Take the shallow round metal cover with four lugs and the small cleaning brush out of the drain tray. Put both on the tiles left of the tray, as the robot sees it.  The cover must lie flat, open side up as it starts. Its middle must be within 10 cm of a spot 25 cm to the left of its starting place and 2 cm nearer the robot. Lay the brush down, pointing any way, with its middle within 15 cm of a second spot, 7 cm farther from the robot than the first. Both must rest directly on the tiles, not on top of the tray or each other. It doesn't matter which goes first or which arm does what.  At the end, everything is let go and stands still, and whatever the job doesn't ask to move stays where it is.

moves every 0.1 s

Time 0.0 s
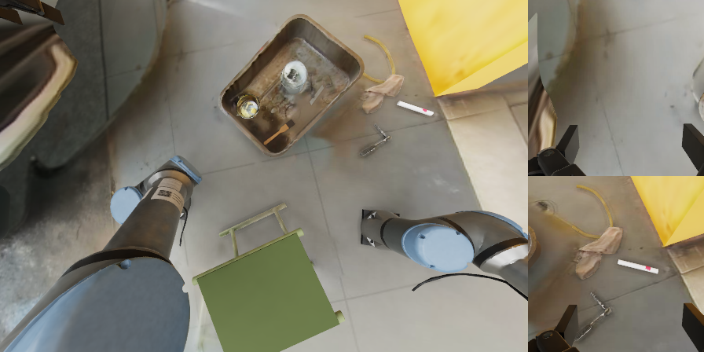C582 R631557307505587549599501487087 L387559335505588546600499491087

L511506500500500501460
L521512500499500501460
L540522499498501502460
L549527499497501503466
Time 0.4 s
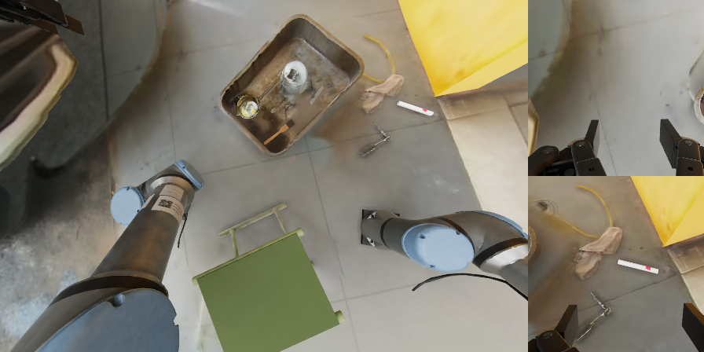C582 R631557307505587549599501487087 L396564335504589545600500491051

L560533498496501505482
L561534499496501505490
L563536498495501506500
L562536499495501506500
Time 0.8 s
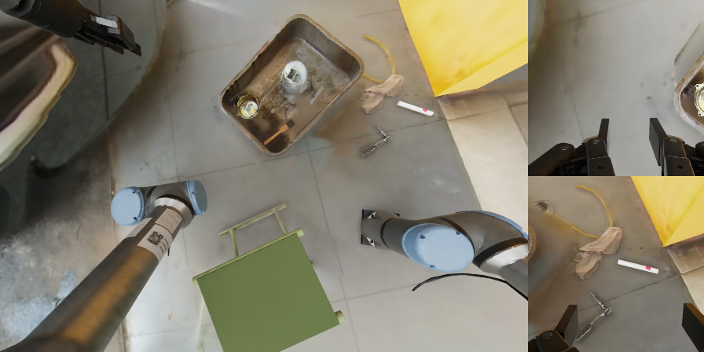C582 R631557307505587549599501487087 L417576335498592540599507489037

L563536498494501507500
L562535499494502507500
L562535498494502507500
L563534499494502507500
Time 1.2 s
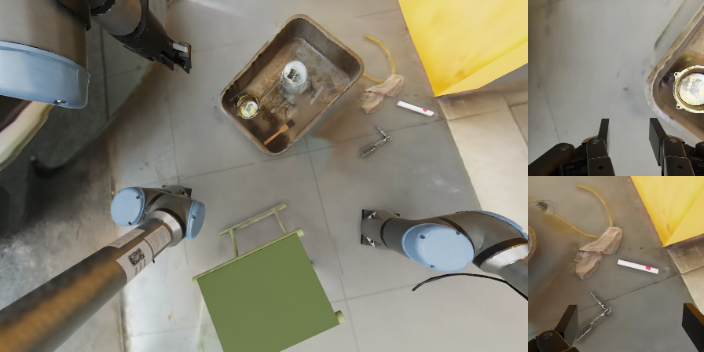C582 R631557307505587549599501487087 L440589334491594533598514487037

L563534498494501507500
L563534499494501507500
L562535498494501507500
L562536499494502507500
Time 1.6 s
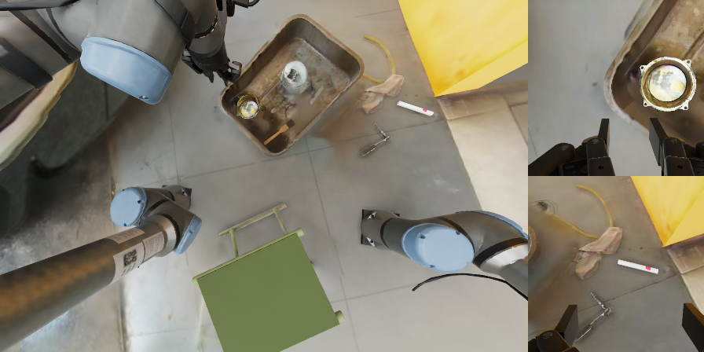C582 R631557307505587549599501487087 L462602334483595526596522484037

L560538499495502506500
L559540500495501506500
L553546501496501505500
L548550503496501505500
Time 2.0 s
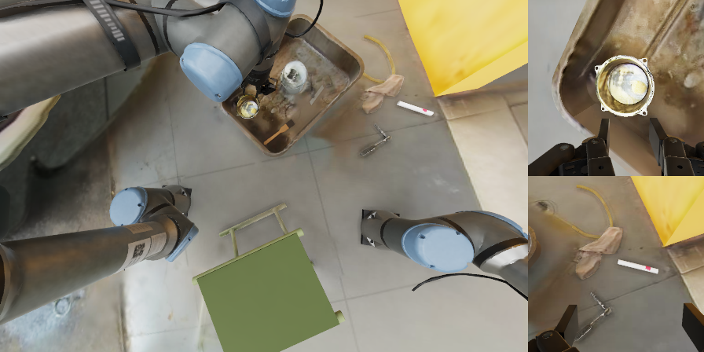C582 R631557307505587549599501487087 L482617334476595520594528481037

L531550504497501503500
L520546505498500502500
L506534504
L502527503
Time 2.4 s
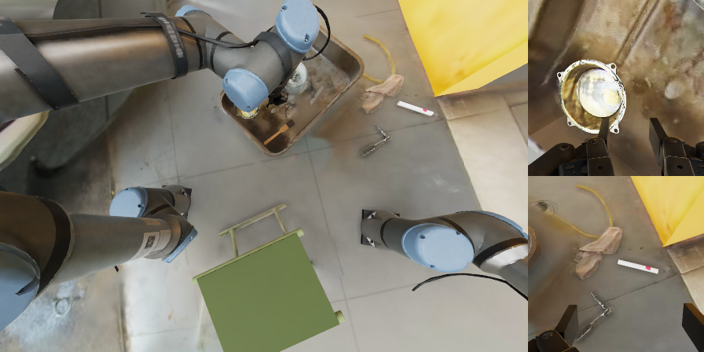C582 R631557307505587549599501487087 L489632336474595518593529480037

L498513502
L499506502
hold
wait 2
L496508504
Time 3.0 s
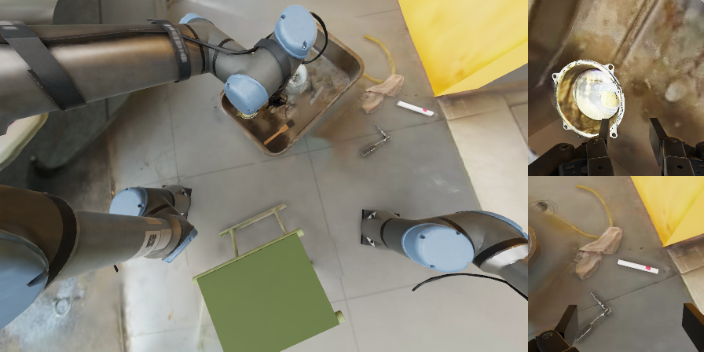C582 R631557307505587549599501487087 L489634336474595518593529480037

L492517507
L488529509
L488534509
L490531507
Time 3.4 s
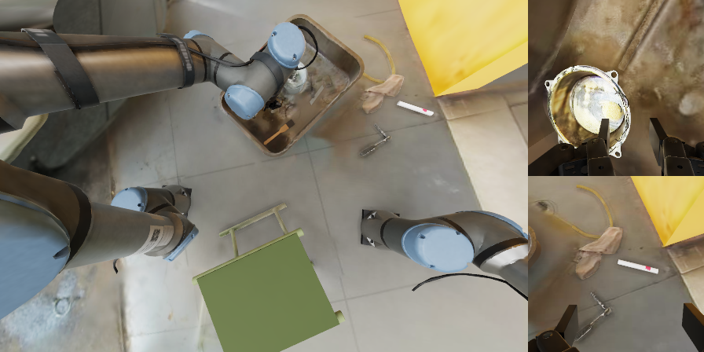C582 R631557307505587549599501487087 L485644339474595518593529480037

L493525505
L495516503
L496512502
L498506502
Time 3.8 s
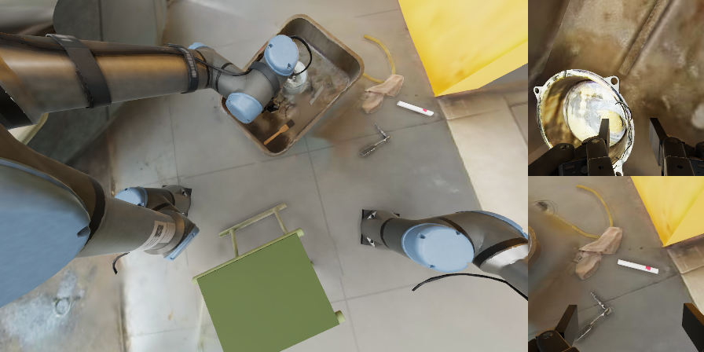C582 R631557307505587549599501487087 L483649340474595518593529480037

L499503501
hold
hold
hold
L500500500500501500463
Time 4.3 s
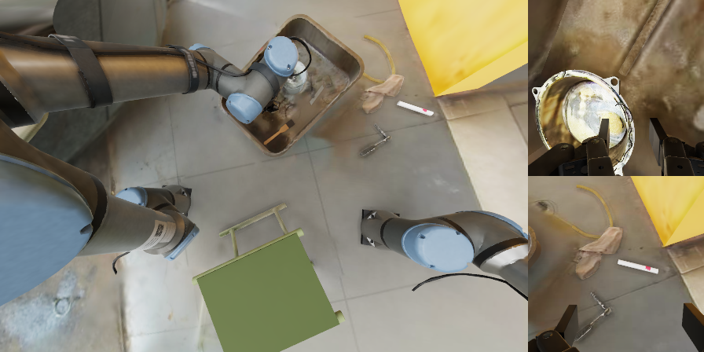C582 R631557307505587549599501487087 L483650340474595518593529480037

L500500500500501500463
L500500500500500500463
L500499500500500500479
L500499499500500500495
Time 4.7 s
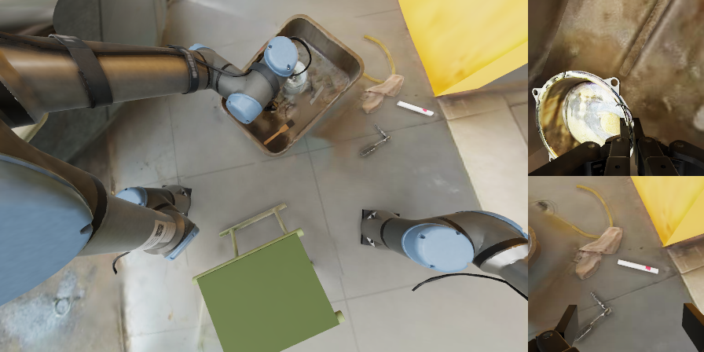C582 R631557307505587549599501487087 L483650340474595518593530479005

L500499499500500500495
L500500499500500500495
hold
L500487500
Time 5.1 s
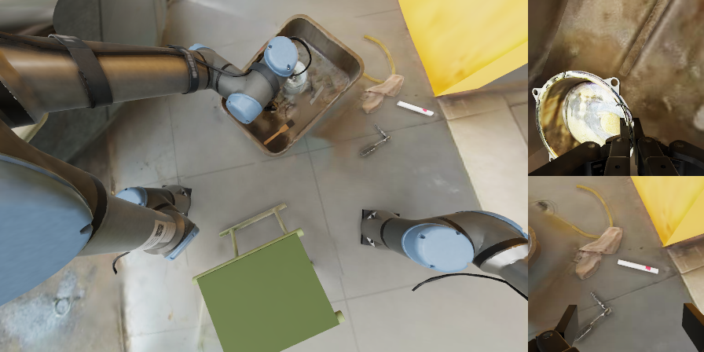C582 R631557307505587549599501487087 L483650340474595518593530479004

L500475500
L497454500499500501495
L494443500
L476440500499500501495
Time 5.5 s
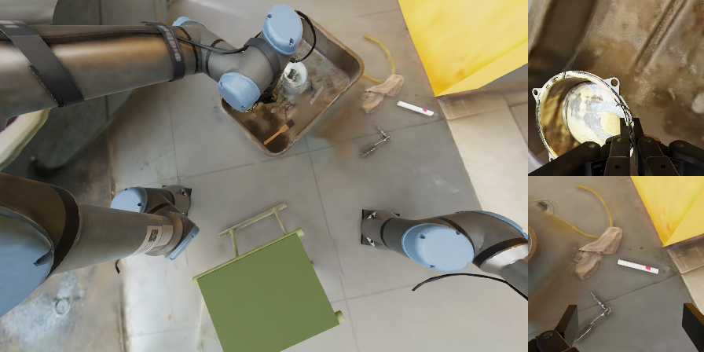C582 R631557307505587549599501487087 L481634340473595517593530479004

L461447500499500501495
L442467500498500502495
L435482499498500503495
L428496499497500503495
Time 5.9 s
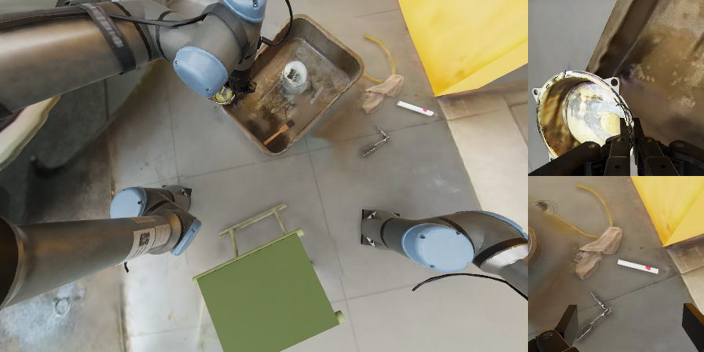C582 R631557307505587549599501487087 L461623340470594515592532478004

L429497500498500503495
L429499500498500503495
L429500499498500503495
L430508499498500503495
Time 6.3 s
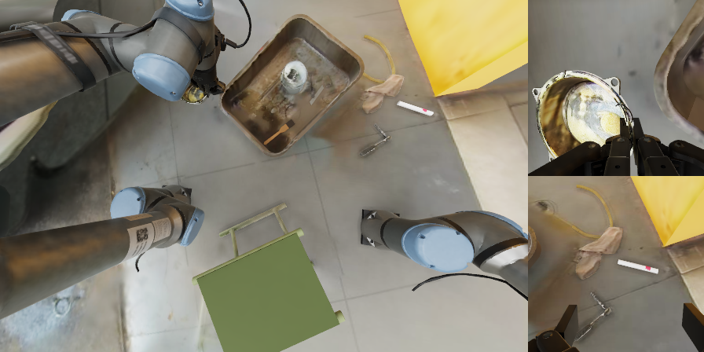C582 R631557307505587549599501487087 L436623340467594512591535477004

L432516500497500502495
L446535500498500502495
L459549500498500502495
L480560499
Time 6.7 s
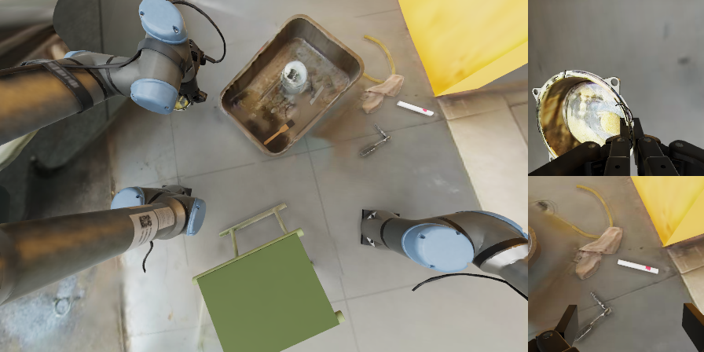C582 R631557307505587549599501487087 L417636340464593510590537476004

L490559499
L499547499
L499537499
L500522500
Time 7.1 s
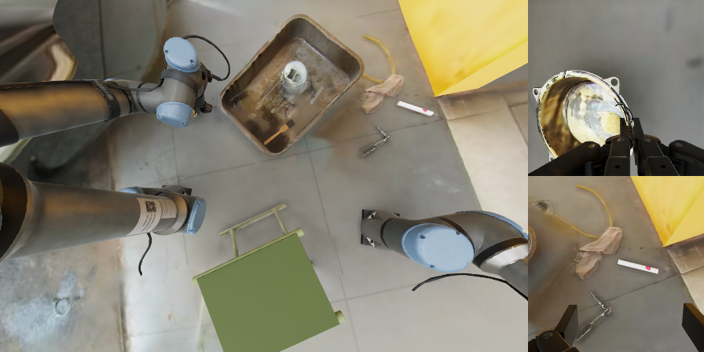C582 R631557307505587549599501487087 L416652340464593510590537476004

L500517499
L500508499
L500504499
hold
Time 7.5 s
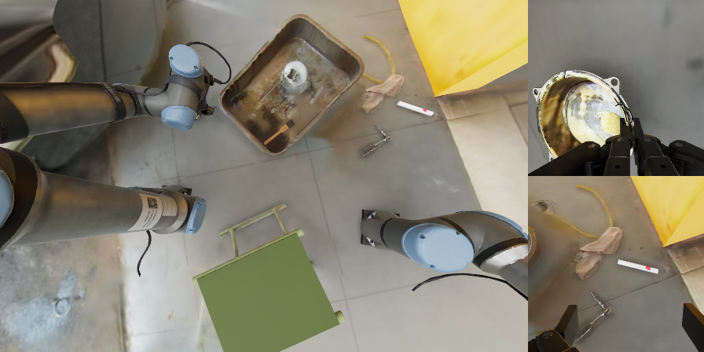C582 R631557307505587549599501487087 L416655340464593509590537476004

hold
L500501499
L500502499
L500502500
L500503500
L500503500
hold
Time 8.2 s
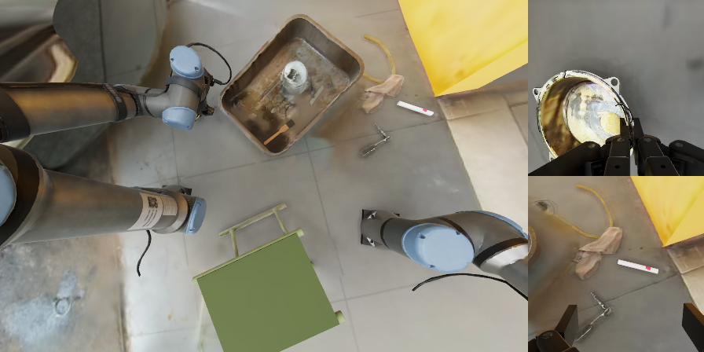C582 R631557307505587549599501487087 L416656340464593509590537476004

L500502500
L500502499
L500502499
L500502499
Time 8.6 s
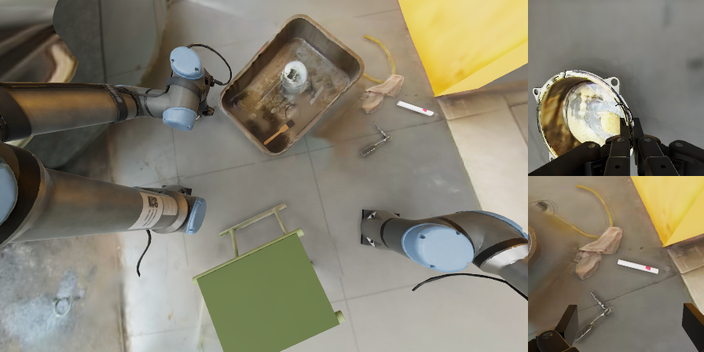C582 R631557307505587549599501487087 L416656340464593509590537476004

L501503500
L500503500
L500503500
L500500500
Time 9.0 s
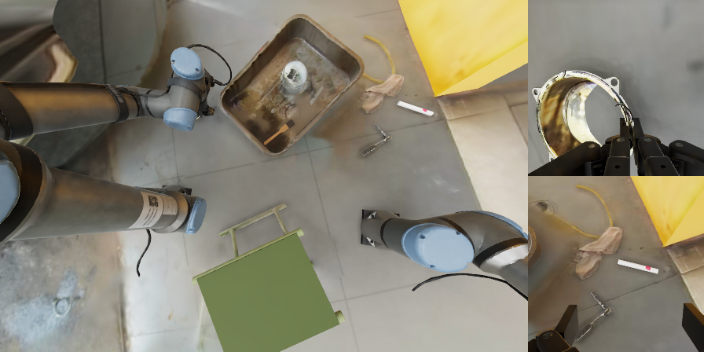C582 R631557307505587549599501487087 L416657340464593510590537476004

hold
L500499499
L500498500
hold
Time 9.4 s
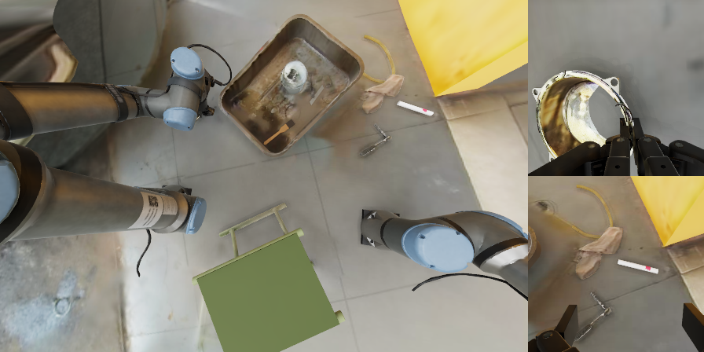C582 R631557307505587549599501487087 L416657340464593509590537476004

hold
L501499500501500500532
L501499500501500500532
L500499500500500500532
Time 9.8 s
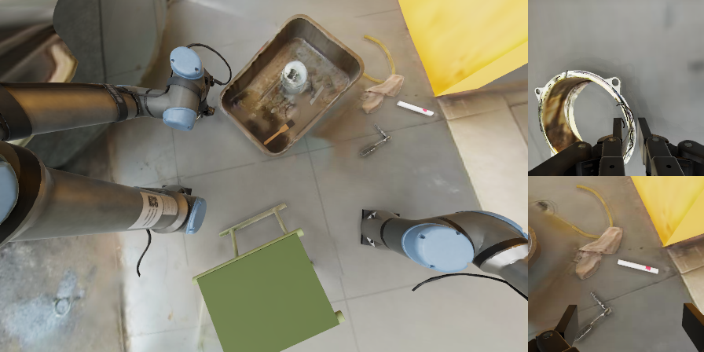C582 R631557307505587549599501487087 L416656340464593510590537476022

L501500500500500500521
L501500500500500500508
hold
hold
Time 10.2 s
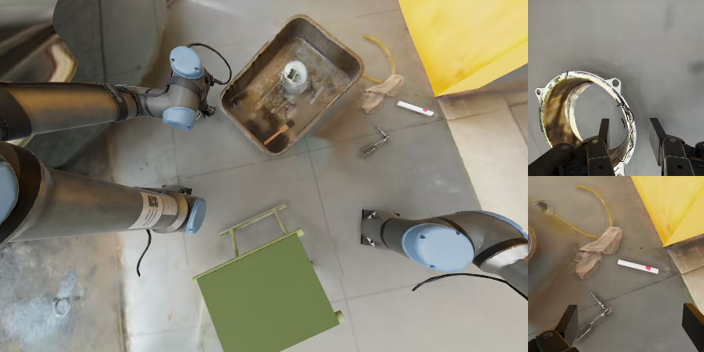C582 R631557307505587549599501487087 L416656340464593510590537477036

hold
L505489498
L509477497
L518457495500502499500
L523446494500504498500
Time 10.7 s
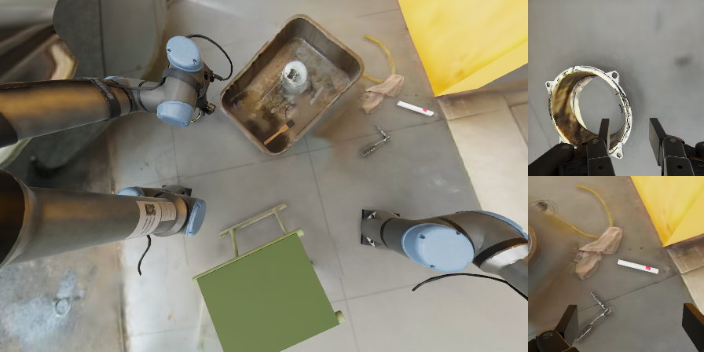C582 R631557307505587549599501487087 L420647339465593510590537475036

L537443490499509495500
L545449487498512493500
L559466482498515491500
L564478480498516491500
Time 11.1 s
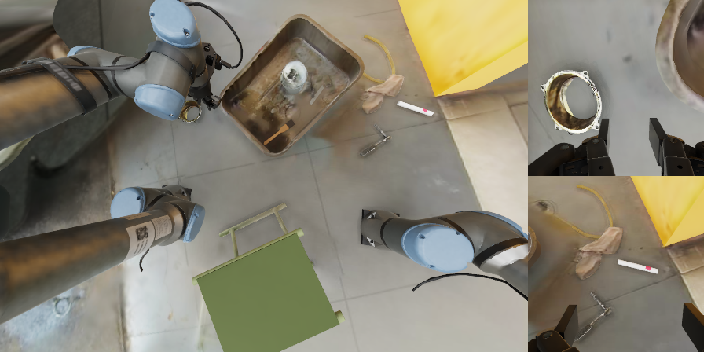C582 R631557307505587549599501487087 L437631334474596512588528461036

L569492477498517491500
L569496477497518490500
L570501476497518490500
L570501477497519489500
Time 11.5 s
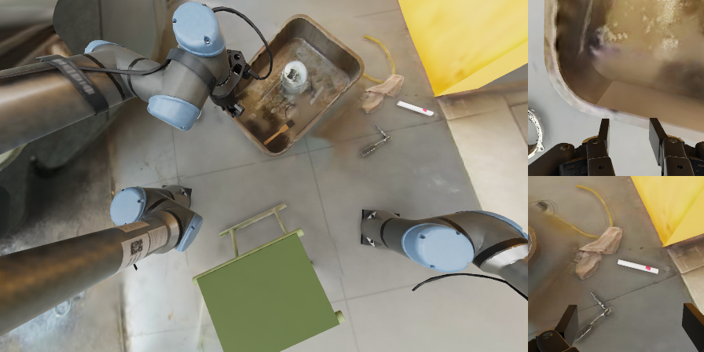C582 R631557307505587549599501487087 L461630325489599513580516442036

L570501477498518490500
L569501477498518490500
L570504477498516491500
L569506478498515492500
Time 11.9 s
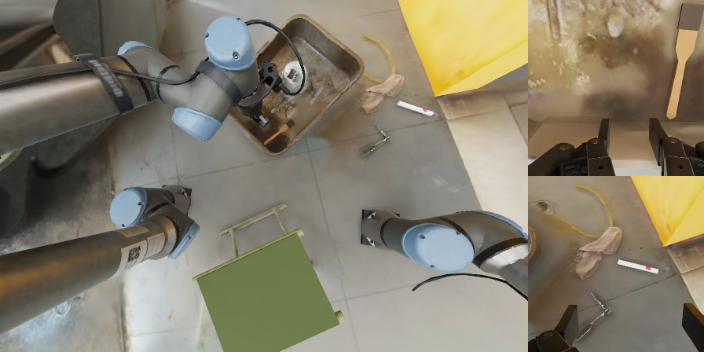C582 R631557307505587549599501487087 L486631317504599511567506426036

L559522483498511494500
L550537488499509495500
L529545496499505497500
L516542499
